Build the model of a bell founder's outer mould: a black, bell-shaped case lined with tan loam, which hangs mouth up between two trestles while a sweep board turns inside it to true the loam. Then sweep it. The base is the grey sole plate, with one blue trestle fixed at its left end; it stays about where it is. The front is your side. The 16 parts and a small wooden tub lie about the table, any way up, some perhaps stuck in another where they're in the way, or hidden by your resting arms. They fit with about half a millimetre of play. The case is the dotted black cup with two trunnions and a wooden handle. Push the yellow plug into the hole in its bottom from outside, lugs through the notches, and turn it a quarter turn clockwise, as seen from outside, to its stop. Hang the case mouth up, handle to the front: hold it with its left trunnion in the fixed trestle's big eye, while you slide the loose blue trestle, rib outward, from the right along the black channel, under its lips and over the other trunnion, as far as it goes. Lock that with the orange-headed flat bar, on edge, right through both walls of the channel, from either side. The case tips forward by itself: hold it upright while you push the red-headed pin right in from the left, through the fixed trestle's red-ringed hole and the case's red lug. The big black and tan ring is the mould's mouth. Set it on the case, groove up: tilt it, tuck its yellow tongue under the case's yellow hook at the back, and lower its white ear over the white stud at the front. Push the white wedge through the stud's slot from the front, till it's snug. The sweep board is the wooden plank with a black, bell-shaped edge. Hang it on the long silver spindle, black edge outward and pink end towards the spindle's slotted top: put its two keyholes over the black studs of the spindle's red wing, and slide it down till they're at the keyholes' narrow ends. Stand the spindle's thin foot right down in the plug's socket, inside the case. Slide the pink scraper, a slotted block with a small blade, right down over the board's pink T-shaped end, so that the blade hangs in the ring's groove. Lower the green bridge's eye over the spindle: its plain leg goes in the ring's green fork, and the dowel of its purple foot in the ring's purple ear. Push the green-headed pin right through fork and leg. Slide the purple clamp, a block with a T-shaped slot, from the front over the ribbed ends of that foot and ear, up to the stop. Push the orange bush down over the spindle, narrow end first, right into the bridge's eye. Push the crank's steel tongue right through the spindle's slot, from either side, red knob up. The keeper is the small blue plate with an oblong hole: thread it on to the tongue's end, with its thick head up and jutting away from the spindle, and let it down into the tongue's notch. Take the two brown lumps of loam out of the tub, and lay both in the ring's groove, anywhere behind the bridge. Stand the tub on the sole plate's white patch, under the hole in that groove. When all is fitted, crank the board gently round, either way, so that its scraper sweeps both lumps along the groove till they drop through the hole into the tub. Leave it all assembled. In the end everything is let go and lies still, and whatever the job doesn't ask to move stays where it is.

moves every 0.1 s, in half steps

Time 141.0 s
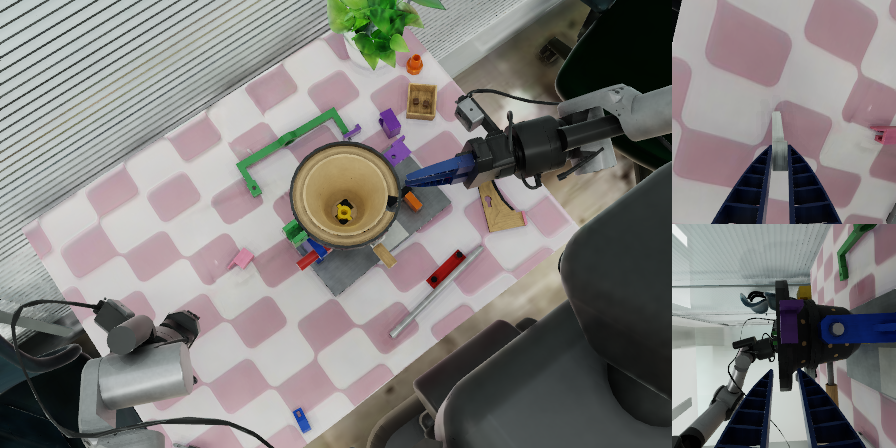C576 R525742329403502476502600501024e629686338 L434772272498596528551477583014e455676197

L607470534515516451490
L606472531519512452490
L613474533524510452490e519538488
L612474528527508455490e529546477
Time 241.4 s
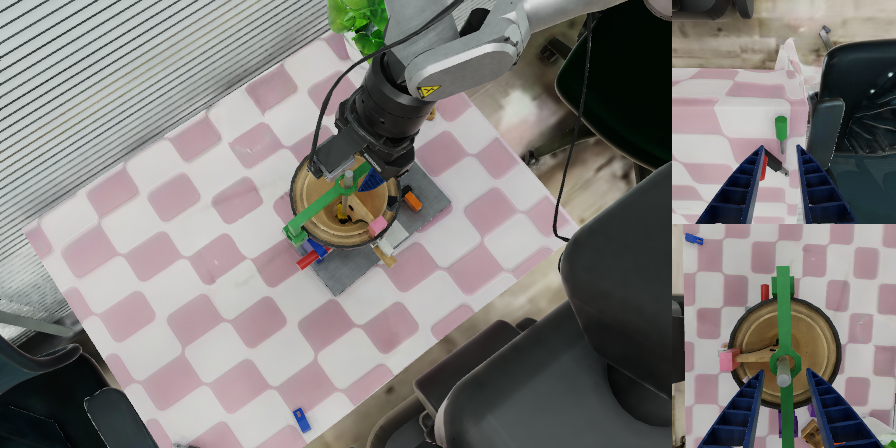C576 R503724325474594480436498577043e581632346 L448770207490599513421501438031e458636187

L504500501
L503500500
hold
hold
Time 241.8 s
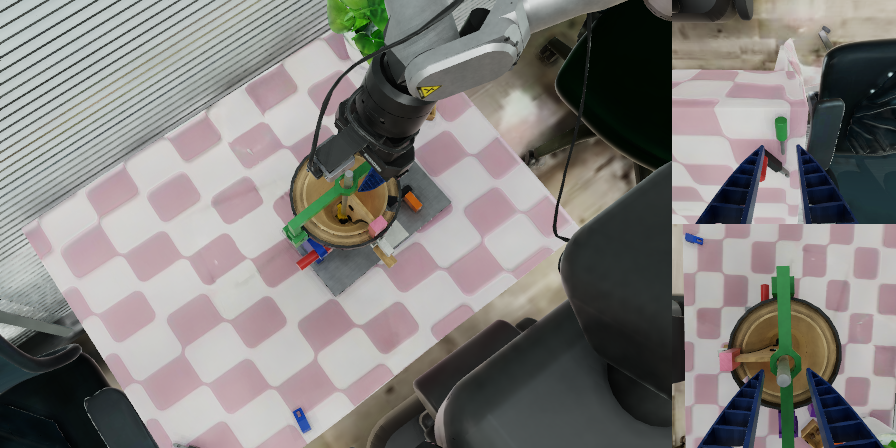C576 R503724325474594480436498577043e581632346 L448770206490599513421501439031e458636188

L499520504
L495540509500498500500
L493550505e477546528
L499554501e476548532
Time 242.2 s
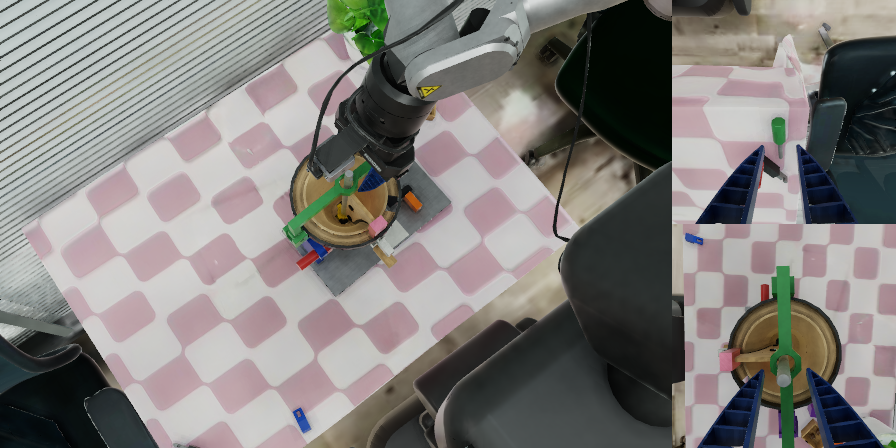C576 R503724325474594480436498577043e581632346 L446776209489598514422500438031e456640190

L507544501e483542522
L507530495
L500516497
L500510500
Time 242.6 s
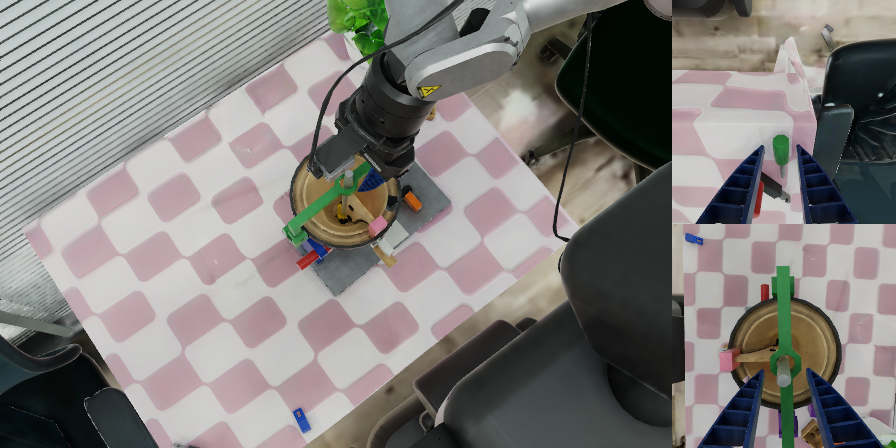C576 R503724325474594480436498577043e581632346 L447781208490599513422501438031e453646193

L500504500499500501469
L500502500499500501469
L501500501500502500482
L501500501501502499487
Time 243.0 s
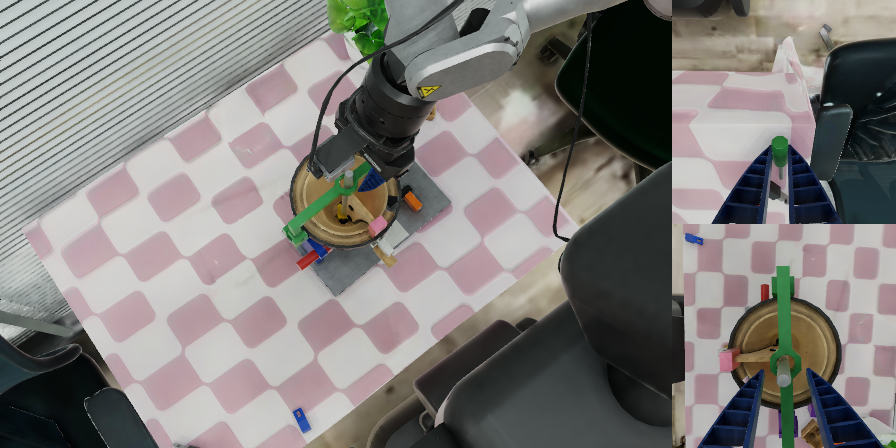C576 R503724325474594480436498577043e581632346 L447781209490599513421500438014e453646194

L503500500500500497487
L501500499499500499487
hold
hold
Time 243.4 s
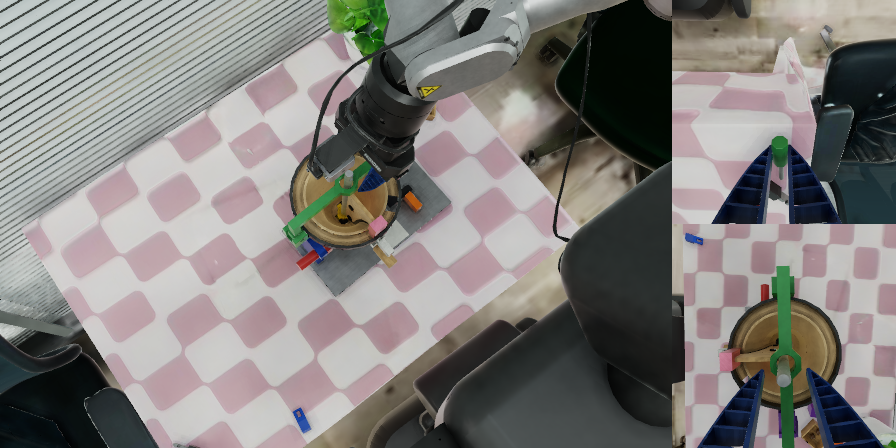C576 R503724325474594480436498577043e581632346 L447781208490599513421500438014e453646193

hold
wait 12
L500492500
L500484500
L502464507501498499490
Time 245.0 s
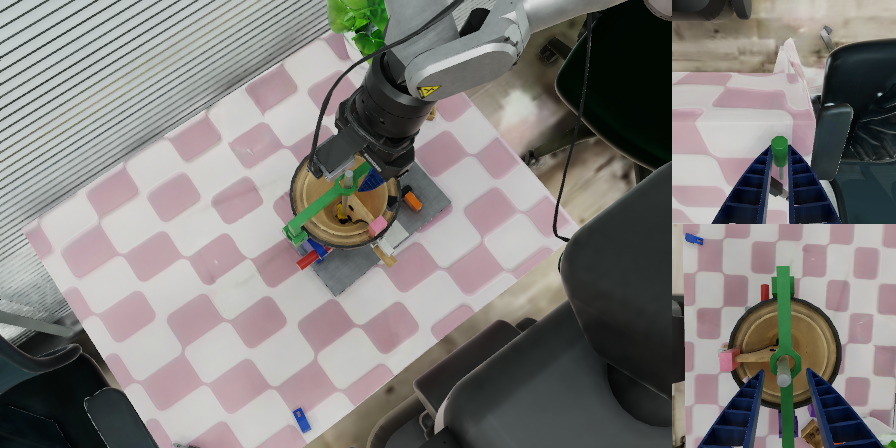C576 R503724325474594480436498577043e581632346 L448779208491599512421500439014e454644193

L506448514504496496490
L516432539511494488490
L524424560515494484490
L537422587523496475490e522444490
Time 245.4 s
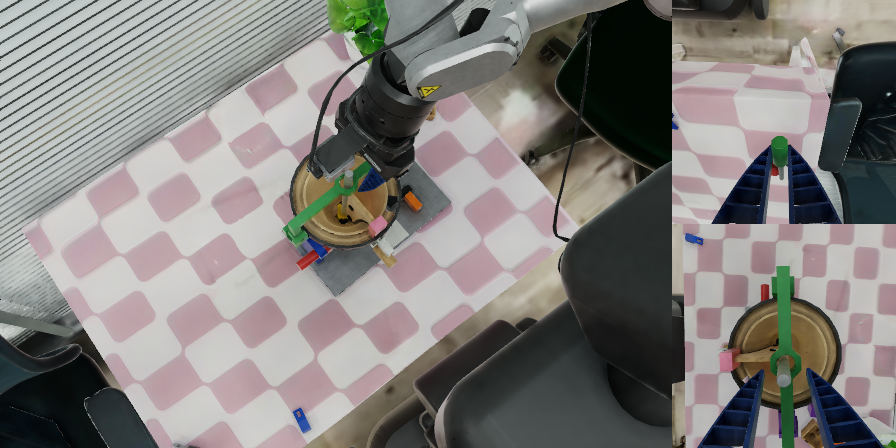C576 R503724325474594480436498577043e581632346 L451769214499599517423510437014e457635190

L551420608530496467490e523456480
L559426626536500460490e520484469
L565438634540504458490e512514465
L557448627542510462490
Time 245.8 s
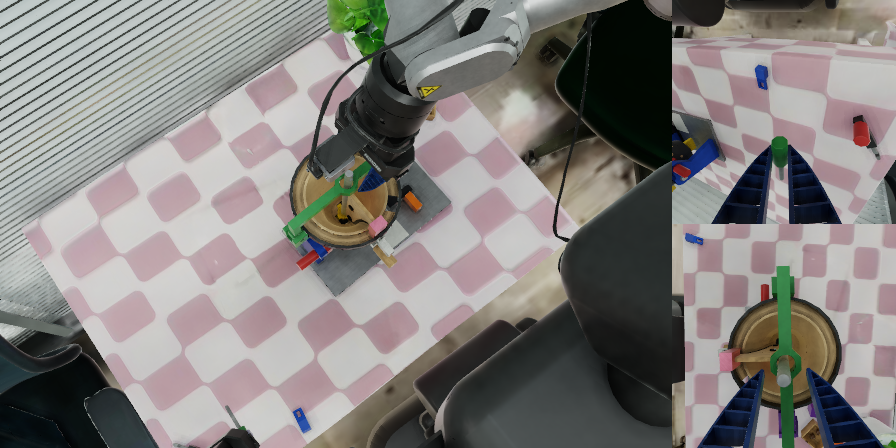C576 R503724325474594480436498577043e581632346 L464756236525589538429544444014e460634186

L550456612539510465490
L550460602538506464490
L553458602539504463490
L554458598538496458490
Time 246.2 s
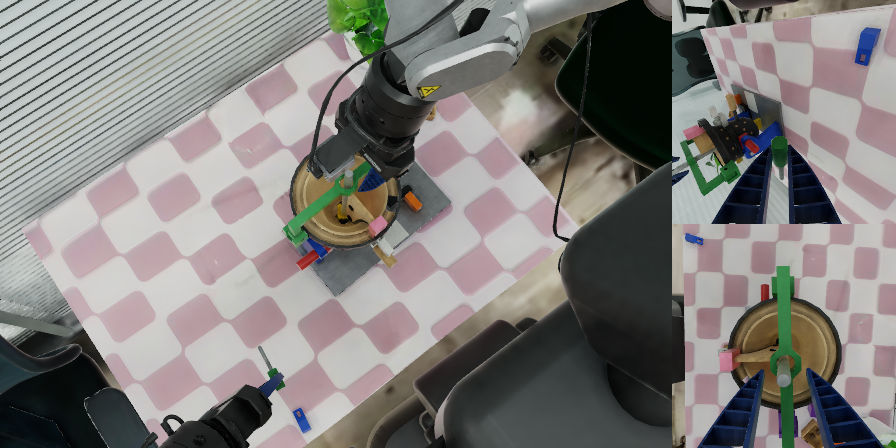C576 R503724325474594480436498577043e581632346 L476747257548565559444574464014e460649181

L556458596535492456490
L556456593535490456490e526622477
L554456592535488456490e539632481
L548472590535484456490
